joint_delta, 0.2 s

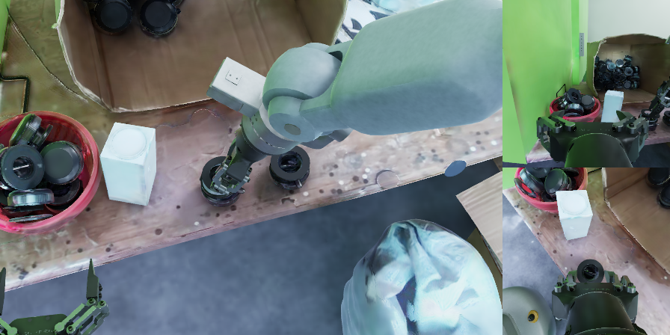R joints 48 73 -114 88 113 -22 -1, 540 -24 68, 22 30 -93, 81 -59 -1, 57. L joints 97 -82 -35 -128 -9 14 6, 425 215 154, 96 -12 -24, -12 -99 1, 103. Camera 99 39 953, 44 -11 -89, -23 -97 0

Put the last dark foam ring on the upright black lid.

R489505500491499506501489
